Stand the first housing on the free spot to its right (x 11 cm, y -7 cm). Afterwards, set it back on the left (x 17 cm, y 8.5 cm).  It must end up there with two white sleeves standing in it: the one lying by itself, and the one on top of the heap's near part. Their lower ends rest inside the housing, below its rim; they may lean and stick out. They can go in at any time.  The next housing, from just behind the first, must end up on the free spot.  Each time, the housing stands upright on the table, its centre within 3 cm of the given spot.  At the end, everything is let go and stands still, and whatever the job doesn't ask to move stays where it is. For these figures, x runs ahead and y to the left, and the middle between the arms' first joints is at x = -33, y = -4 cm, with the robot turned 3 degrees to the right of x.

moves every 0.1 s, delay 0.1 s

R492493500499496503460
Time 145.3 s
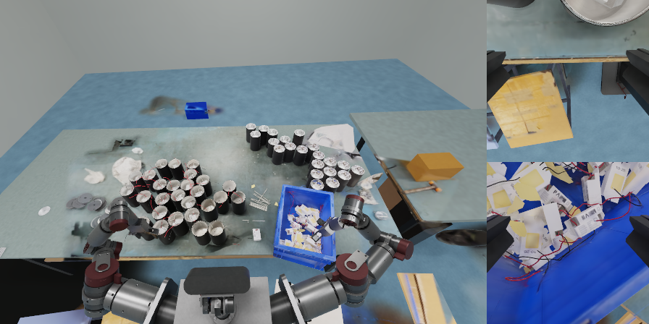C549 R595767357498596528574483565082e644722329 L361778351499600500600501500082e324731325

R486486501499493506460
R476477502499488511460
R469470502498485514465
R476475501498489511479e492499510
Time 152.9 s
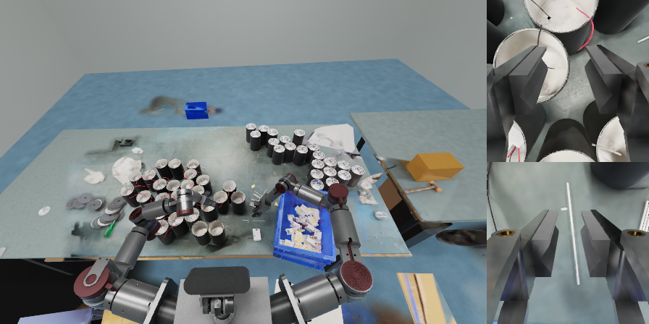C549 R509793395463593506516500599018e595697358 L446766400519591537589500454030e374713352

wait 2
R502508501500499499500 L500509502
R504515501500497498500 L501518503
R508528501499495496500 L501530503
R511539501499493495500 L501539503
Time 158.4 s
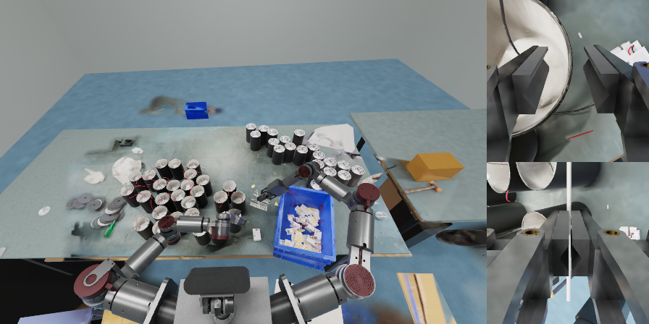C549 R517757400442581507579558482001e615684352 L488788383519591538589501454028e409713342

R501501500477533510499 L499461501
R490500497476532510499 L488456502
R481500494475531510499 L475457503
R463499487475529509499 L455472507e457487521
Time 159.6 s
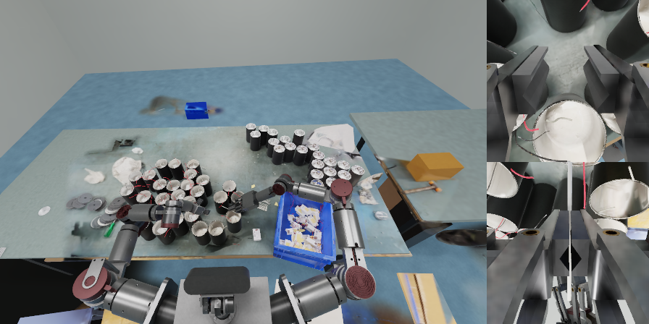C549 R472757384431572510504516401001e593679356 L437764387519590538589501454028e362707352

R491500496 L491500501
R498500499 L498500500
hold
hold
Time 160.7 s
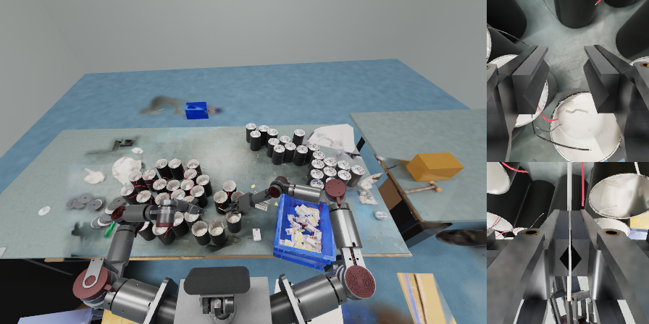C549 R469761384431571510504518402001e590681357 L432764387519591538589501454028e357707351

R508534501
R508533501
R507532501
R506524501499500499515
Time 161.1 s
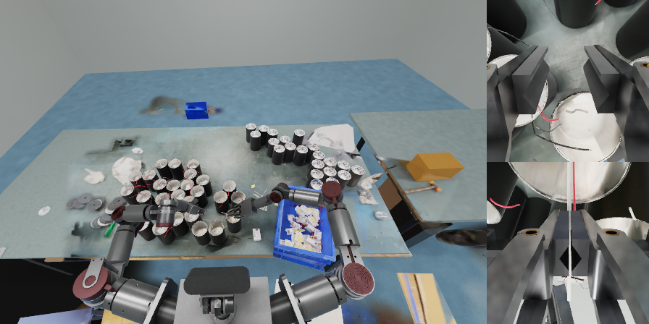C549 R472774384431571510505518402001e591689358 L432764387519591538589501454028e357707351

R504515501499500499515
R501507500499500500512
R500502499
hold
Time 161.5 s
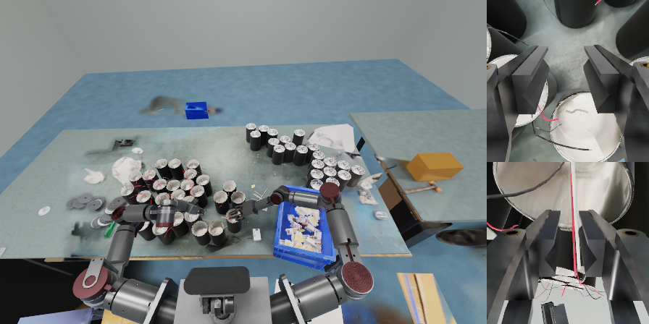C549 R473780385431572509505517402014e591693358 L432764387519591538589501454028e357707351

hold
hold
R504492500
R509485499501500500500
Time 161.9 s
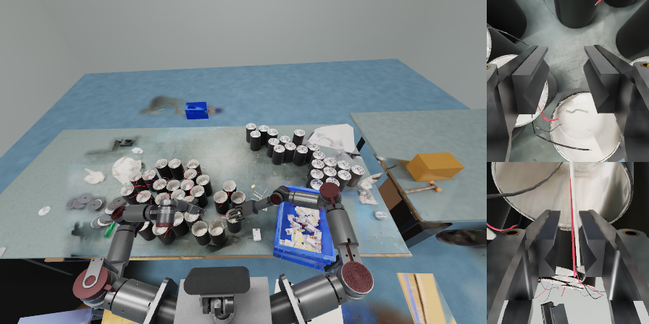C549 R474780385431572509505517401014e592693358 L432764387519591538589501454028e357707351

R519472503509492498500
R528463506517485495500
R538474522524480490500
R545487535530475485500
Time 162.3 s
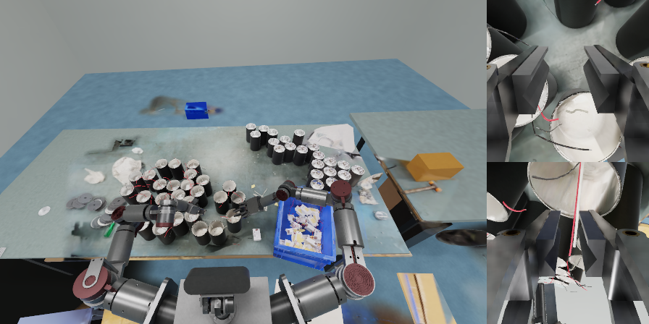C549 R483769386434574511522533408014e598686357 L432764387519591538589501454028e357707351

R548497543528475481500
R549503545526475479500
R548508544523473477500
R548510546521471476500
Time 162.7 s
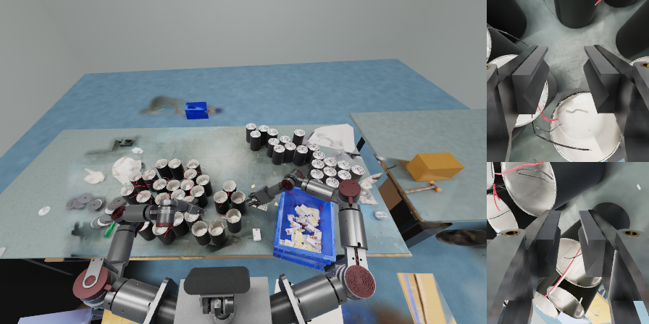C549 R503770404450584520566552447015e601682355 L432764387519591538589501454028e357707351

R538525540519467478500
R529539534517463480500
R516552523517457482500
R505556514517453485500
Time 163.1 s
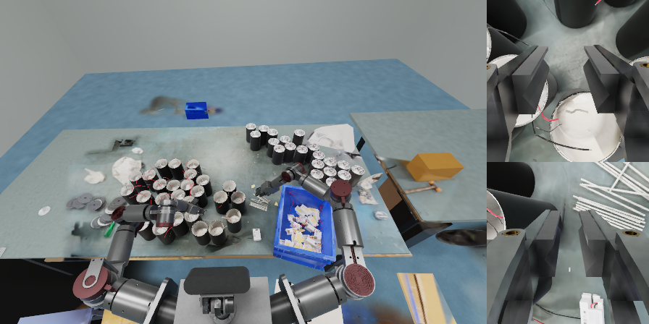C549 R518780422465590526594534510015e595687357 L432764387519591538589501454028e357707351

R502551509516454487500
R502545507516456487500
R500528503511469491500
R499514500506482494500
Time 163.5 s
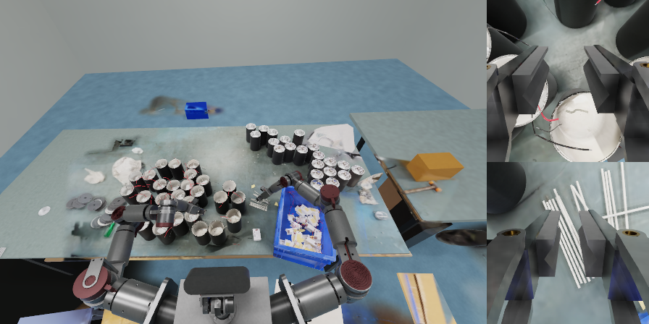C549 R519799426465590525568506573015e590700358 L432764387519591538589501454028e357707351

R499504500503491497500
hold
hold
hold
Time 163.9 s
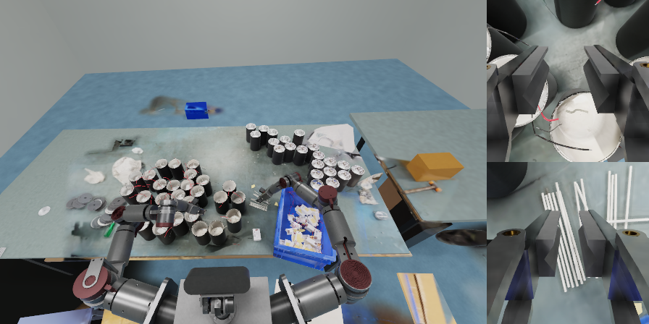C549 R519801426466591525559500581015e588703358 L432764387519591538589501454028e357707351

R502508499498502498500
R504515498497503497500
R504529497497503496500
R505541497496504495500
R501534496497502497500
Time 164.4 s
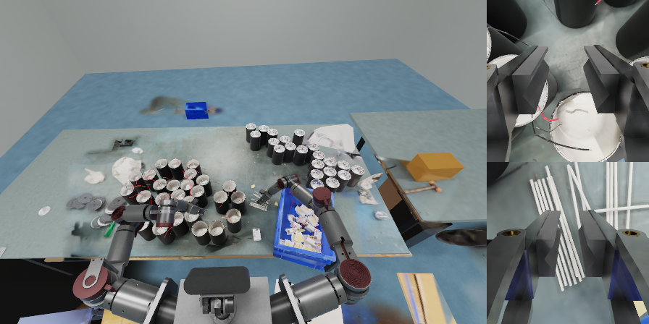C549 R521809427471593523563500578015e583706358 L432764387519591538589501454028e357707351

R497523495
R498513498
R499507499
R500503499
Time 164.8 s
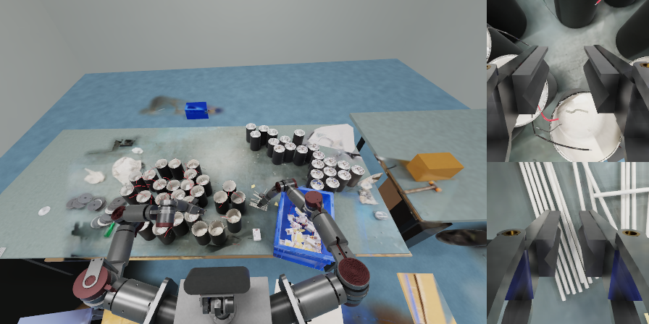C549 R521818426474594522563500577015e577712356 L432764387519591538589501454028e357707351

hold
hold
hold
R500500500500500500485
R500500500500500500485
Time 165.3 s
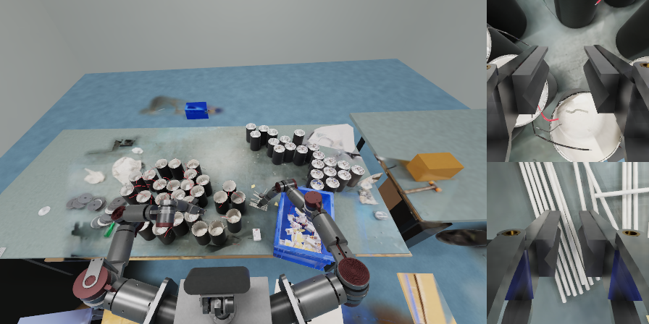C549 R521818426473594522564500577010e576713356 L432764387519591538589501454028e357707351

R500500500500500500493
hold
hold
hold
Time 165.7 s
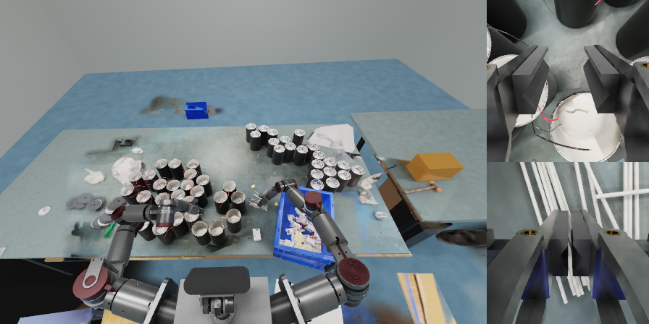C549 R521818426473594522564500577002e576713356 L432764387519591538589501454028e357707351

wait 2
R500489500
R500479500
R501470502
R501465502
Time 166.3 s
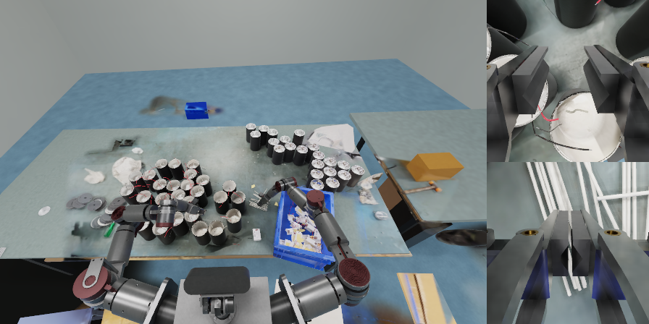C549 R521814425473594521564501577002e579710357 L432764387519591538589501454028e357707351

R501478502
R501493502
hold
hold
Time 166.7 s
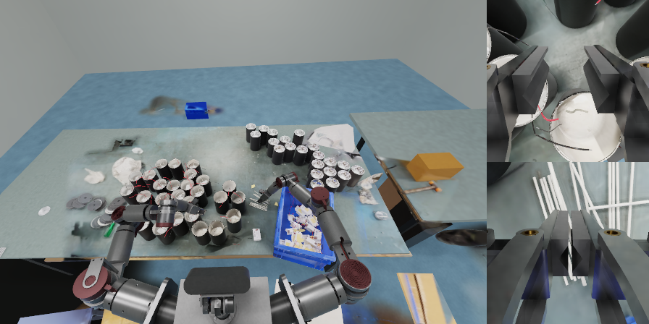C549 R521806426473594522563500577002e581704358 L432764387519591538589501454028e357707351

hold
R500492500499502501498
R500484500499504501498
R500468501496517504498
R500455501492529508498
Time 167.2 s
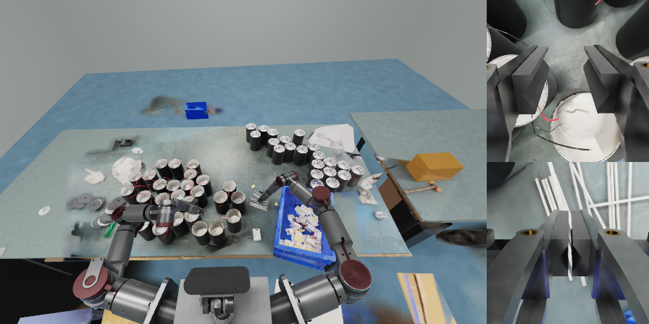C549 R521802425473594521570504571002e583702358 L432764387519591538589501454028e357707351

R500447502490536512498
R500445501488540516498
R497443497487539518498
R494444494486538519498
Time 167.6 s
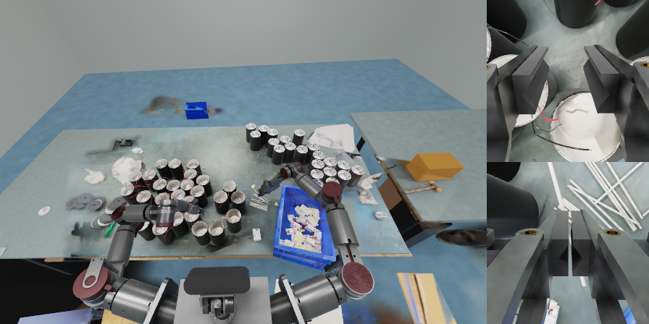C549 R520781424467592521594529520002e590691358 L432764387519591538589501454028e357707351

R479451482484536519498
R467459471482535519498
R458475465481534519498
R454488463479534519498
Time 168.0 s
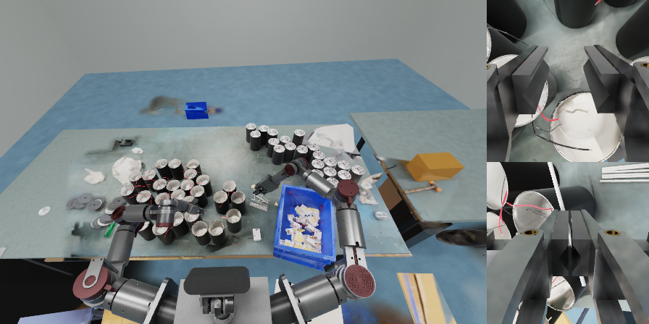C549 R509763414453586519575550457002e598683356 L432764387519591538589501454028e357707351

R452495461476532518498
R452498462475530517498
R452499462473529516498
R451499461472529515498
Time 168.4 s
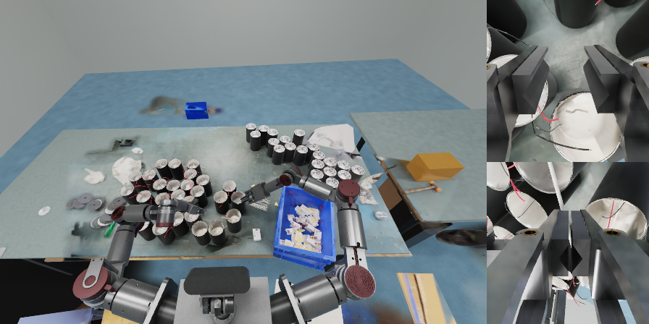C549 R490760399440578515527538412002e598681356 L432764387519591538589501454028e357707351

R455499464473526513498
R460499468476522511498
R475500480484514506498
R488501489493505502498
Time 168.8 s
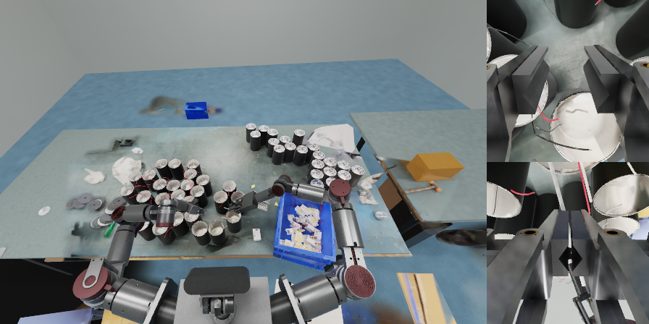C549 R473760384432572510487501401002e593681356 L432764387519591538589501454028e357707351

R495500496498502501498
R499500499e497494499
R500499500e498495499
hold
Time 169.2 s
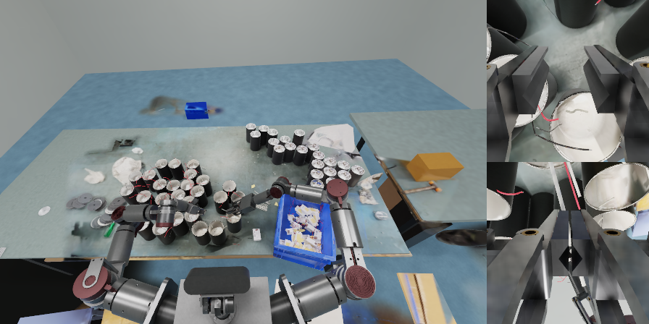C549 R471760383431572509484498401002e591680356 L432764387519591538589501454028e357707351

hold
hold
hold
hold
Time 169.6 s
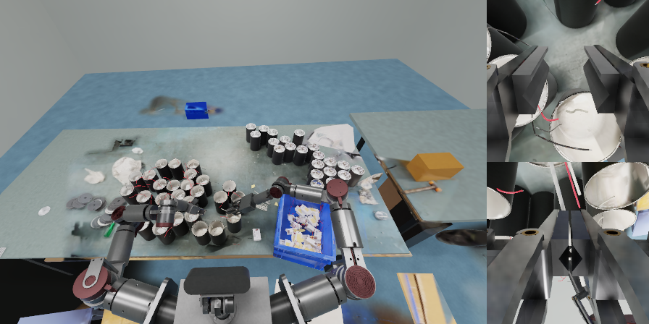C549 R471760383431572510484498401002e591680356 L432764387519591538589501454028e357707351

R501505500
R502509501
R504518502
R506527502
R507533502e500514503
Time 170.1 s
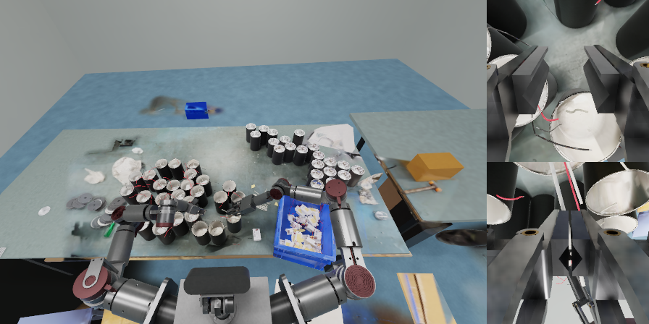C549 R472765383431571510484498401002e591683357 L432764387519591538589501454028e357707351

R508534502e499515503
R507532501
R507531501
R505523501499500499515
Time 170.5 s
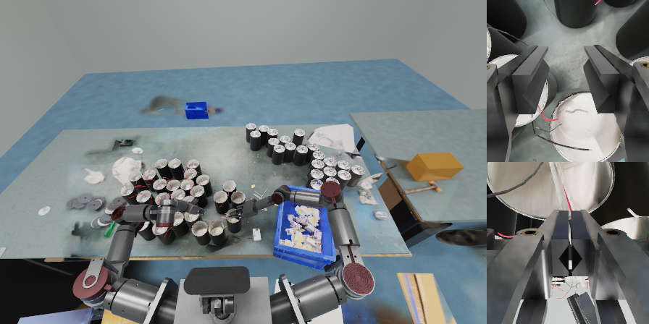C549 R474778384431572510485498401002e592689358 L432764387519591538589501454028e357707351

R503516501499501499515
R501507500499500500512
hold
hold
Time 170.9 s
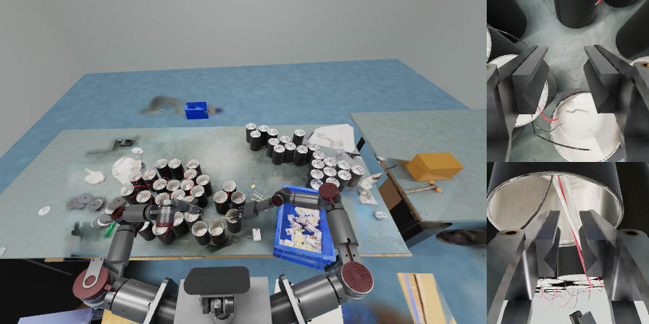C549 R476783385431572509485498401015e592693358 L432764387519591538589501454028e357707351

hold
hold
R504492499
R509485499
R520470501 L502500500
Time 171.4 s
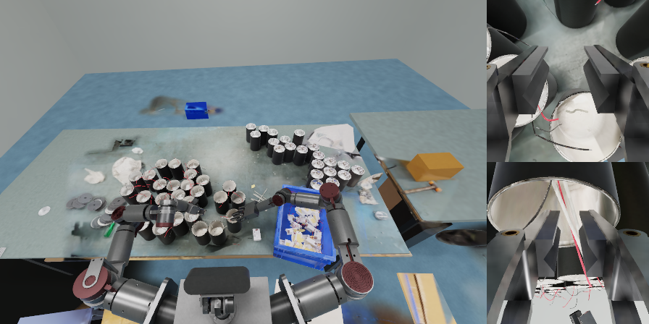C549 R477782384431572509484497401015e594692358 L432764387519591538589501454028e358707351

R529459502 L504501500
R541460511501501500540 L520502498
R550467517501501500540 L536503496
R556472522500502501540 L551504494
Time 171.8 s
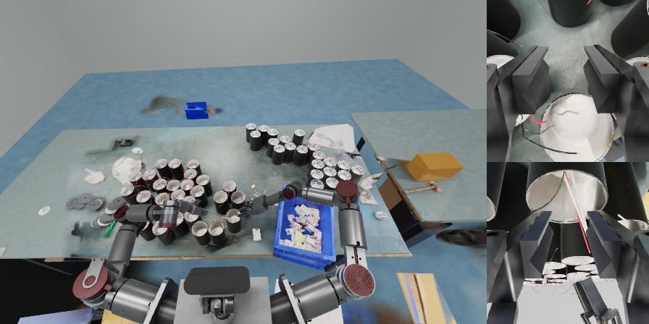C549 R490768386432572509485497401037e606684354 L437765386518591537589501454028e363707352

R557476523500501501536 L560506493
R558477523500501500523 L563506492
R558477523500502500511 L563505492
R547481518 L563505492
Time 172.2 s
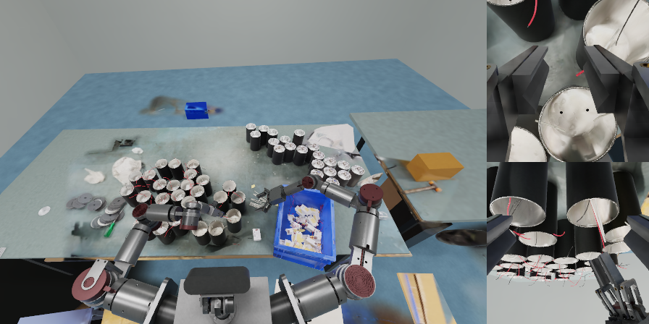C549 R514758395432573509485498401080e622682348 L461768385518591537589501455028e384705352

R537486514 L562505492
R520491509 L552504492
R507496503 L541503493
L523501495
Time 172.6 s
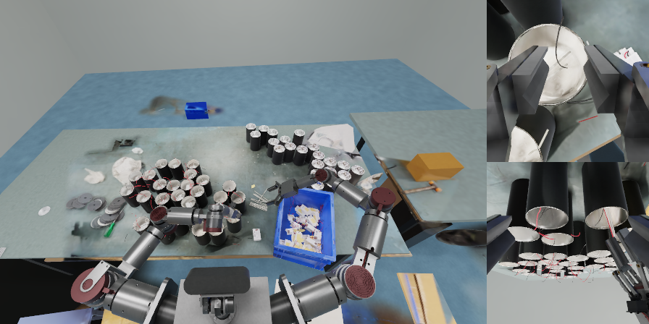C549 R527753401432572510483498401081e628682344 L484770384519591538589501454028e404702346

L509500496
L502500499
Le498495501
Le498495501
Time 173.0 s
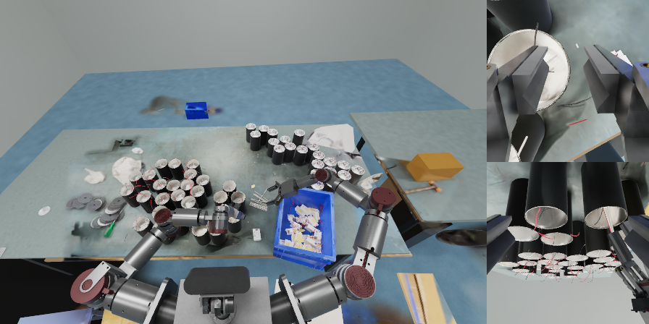C549 R527753400432572510483498401081e628682344 L488770382519591538589501454028e409701344

hold
hold
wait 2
L500509500
L499519501
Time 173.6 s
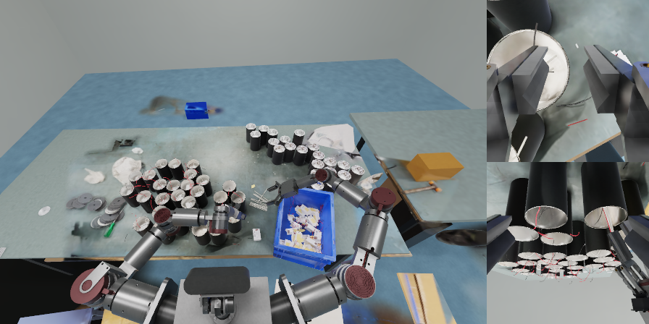C549 R527753400432572510484498401081e628682344 L488771383519591538589501454028e409701344

L498529500
L499534500
L499533499
L499530499e497510500
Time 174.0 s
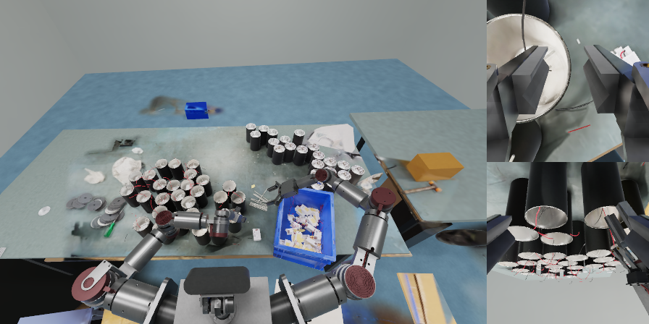C549 R527753400432572510484498401081e628682344 L488782383519591538589501454028e408706344

L499520499e497503501
L499510500
L500505500500500500472
L500502500500500500472
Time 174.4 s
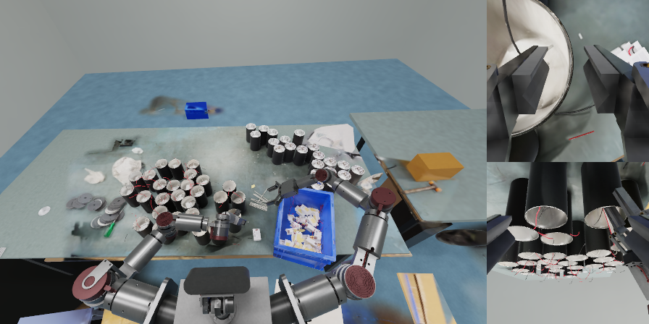C549 R527753400432572510484498401081e628682344 L488789383519591538589501454023e408709344

L500500500500500500483
L500500500500500500491
L499500500500500500491
L500500500500500500491
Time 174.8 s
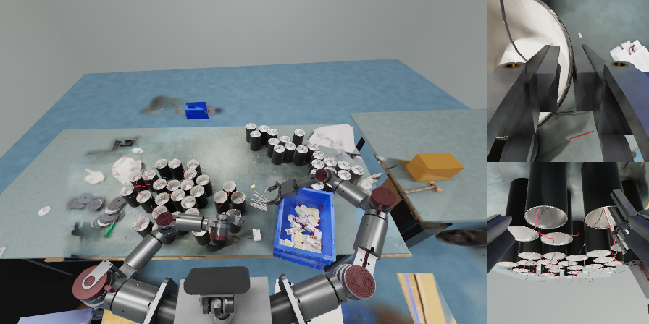C549 R527753400432572510484498401081e628682344 L488789383519591538589501454009e408709344

hold
hold
L500494500
L500488499
L500486500
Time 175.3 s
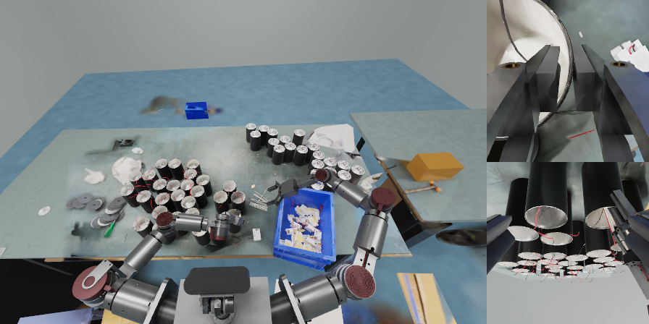C549 R527753400432572510484498401081e628682344 L488788383519591538589501454009e408708344

L500487501
L500492501
L500497501e499493501
Le499494501
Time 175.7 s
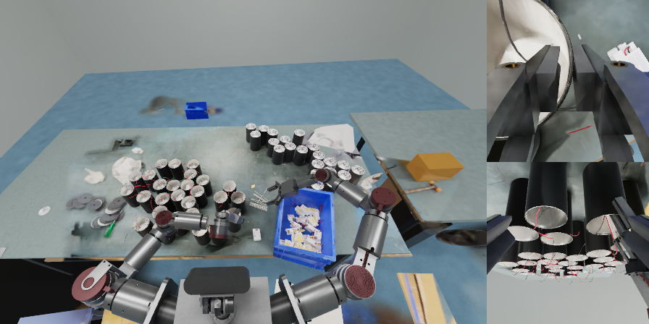C549 R527753400432572510484498401081e628682344 L488784382519591537589501454009e408706344

hold
hold
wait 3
L496500504
L491500509
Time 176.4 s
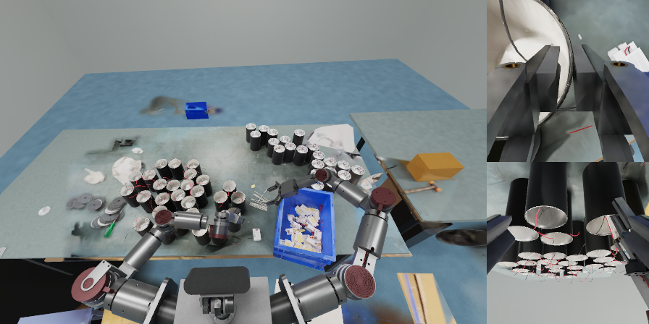C549 R527753400432572510484498401081e628682344 L487784383519591538589501454009e407705345

L477500516
L465500520
L456500518
L453501513
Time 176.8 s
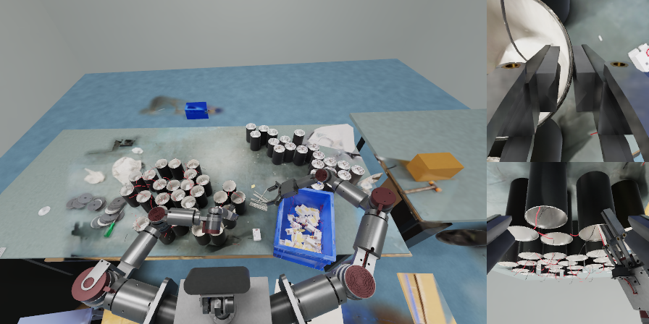C549 R527753400432572510484498401081e628682344 L477784388519591537588501453009e397705349

L451501511
L450501509
L454501510
L459502513
